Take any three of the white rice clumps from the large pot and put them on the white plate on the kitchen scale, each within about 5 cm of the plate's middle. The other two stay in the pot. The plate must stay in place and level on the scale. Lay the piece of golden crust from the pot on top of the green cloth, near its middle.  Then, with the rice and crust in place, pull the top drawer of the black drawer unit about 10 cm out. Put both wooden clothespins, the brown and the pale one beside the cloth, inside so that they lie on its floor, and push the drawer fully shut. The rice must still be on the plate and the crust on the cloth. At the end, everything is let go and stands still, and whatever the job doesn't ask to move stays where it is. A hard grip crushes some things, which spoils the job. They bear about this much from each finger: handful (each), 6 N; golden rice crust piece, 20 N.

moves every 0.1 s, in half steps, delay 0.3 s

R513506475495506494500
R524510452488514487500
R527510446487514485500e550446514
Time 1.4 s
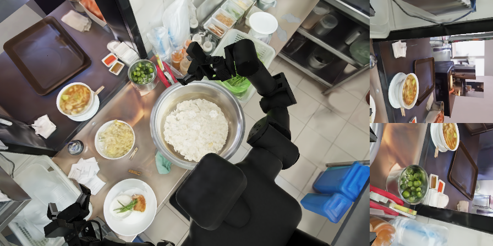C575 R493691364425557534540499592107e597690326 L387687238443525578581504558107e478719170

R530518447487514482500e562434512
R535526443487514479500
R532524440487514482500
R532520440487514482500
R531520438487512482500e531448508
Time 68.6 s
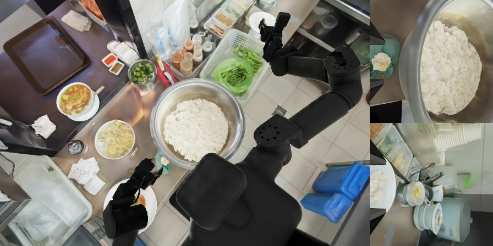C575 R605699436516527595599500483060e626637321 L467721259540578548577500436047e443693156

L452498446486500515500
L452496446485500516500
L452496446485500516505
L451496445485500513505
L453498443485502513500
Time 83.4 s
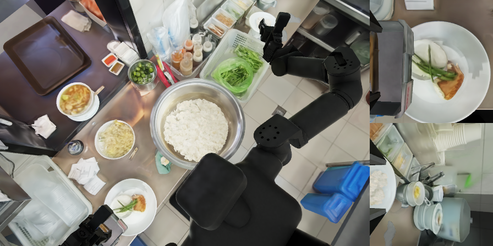C575 R605699436516527595599500483060e626637321 L413720199502600503576500435078e455667124

L490504482499500501500e505488493
L491502484e502482493
L494504484496500501500
L492504485
L491502487497500503500
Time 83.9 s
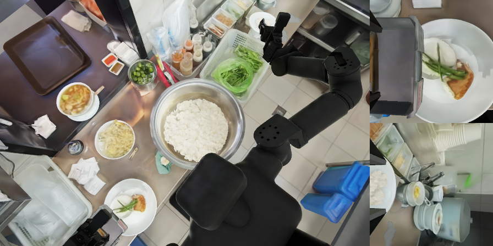C575 R605699436516527595599500483060e626637321 L411721194501600502575501434078e456665122

L495500491
L499500496
hold
Le499490499
Le499490499
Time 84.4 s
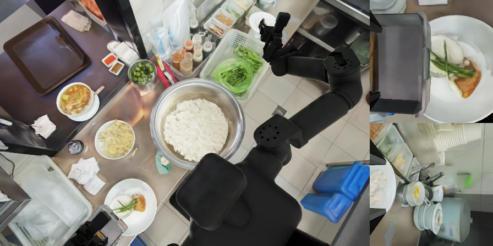C575 R605699436516527595599500483060e626637321 L410721192500600499575500434078e457664121

hold
hold
hold
L500524500
L501548499
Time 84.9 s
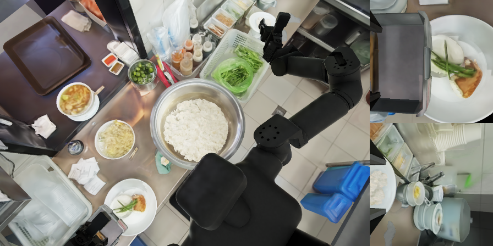C575 R605699436516527595599500483060e626637321 L410721192500600499575500434078e457663121

L504562496
L504562496
L503550497
L502538496
L502518496499500499514
L503506497499500499507
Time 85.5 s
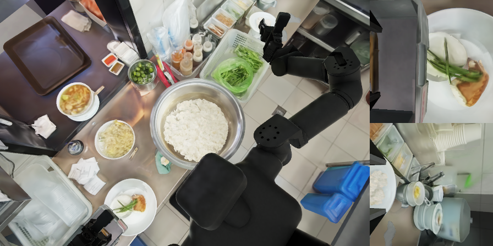C575 R605699436516527595599500483060e626637321 L410734192499600500575501434078e456663122

hold
hold
hold
hold
hold
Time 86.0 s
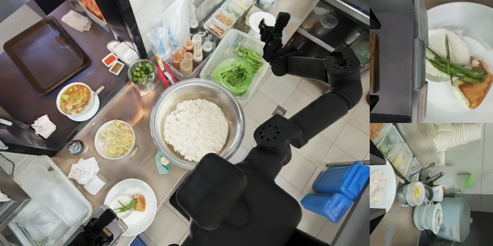C575 R605699436516527595599500483060e626637321 L410736192499600499575500434085e455662122

L500470500
L500438500
L496420504
L493418504
L493450504
L496482504
hold
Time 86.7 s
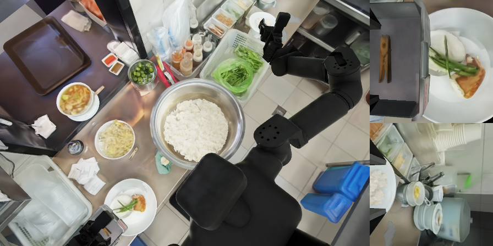C575 R605699436516527595599500483060e626637321 L411725191501600498575498434084e457663121

hold
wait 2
L511494525506486500500
L524492551510470499500
L532492563510466499500
L532490563510468499500
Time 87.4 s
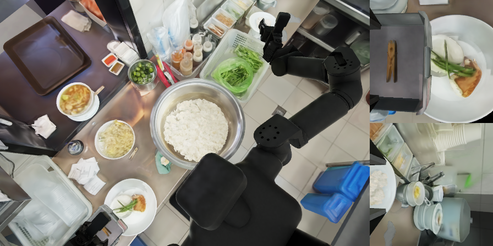C575 R605699436516527595599500483060e626637321 L411720193500600501579501438084e455662122

L530490561511468501500
L526490560510466502500
L520490562508468503500
L514488565507462505500e434368577
L517496573507452505500e436372594
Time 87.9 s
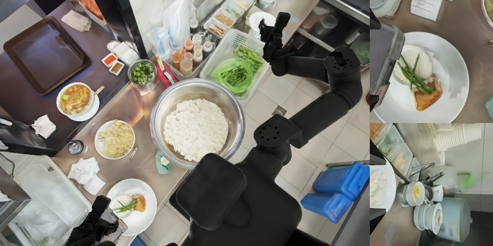C575 R605699436516527595599500483060e626637321 L420720209501599512594503467084e445654130

L523502586507444505500e435386608
L528510601508438503500e437404619
L529516611507432502500e440424625
L519512585503444503500e454448602
L513520582500446503500e458464598
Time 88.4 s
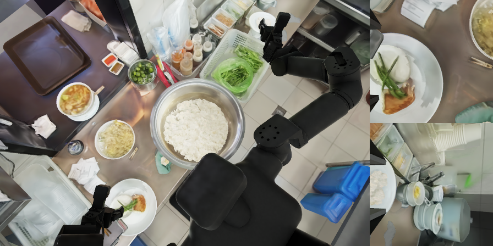C575 R605699436516527595599500483060e626637321 L422721219497598518599506484084e436639140

L509528577501452501500e466480589
L508526539500478500500
L508524533500480500500
L509526553503468500500
L509522535501480501500
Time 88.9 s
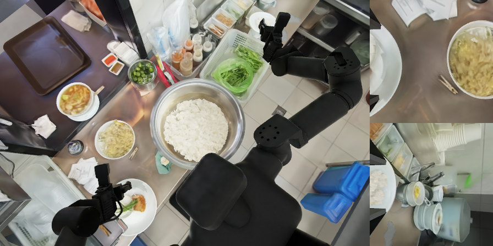C575 R605699436516527595599500483060e626637321 L426724239488597520597507524084e427629160

L511522536503480500500
L511526555506468500500
L509522537503480500500
L514526533501482499500
L510530550504468502500
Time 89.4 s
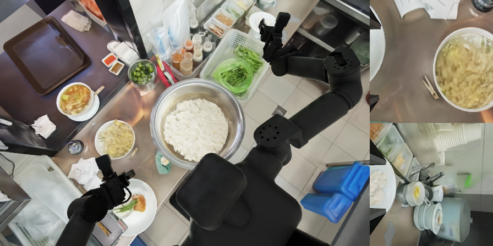C575 R605699436516527595599500483060e626637321 L427729252482596521587506550084e424631170

L512526535503480500500
L517532531500482497504
L511538546502470496500
L512528532500482497500
L513530523499486499500
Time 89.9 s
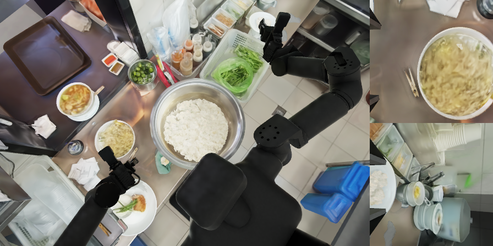C575 R605699436516527595599500483060e626637321 L430735261478595520574504567085e421635182

L507532529500480497500
L512534529500482497500
L508522515499490499500
L509518510499492499500
L503518513500490497500
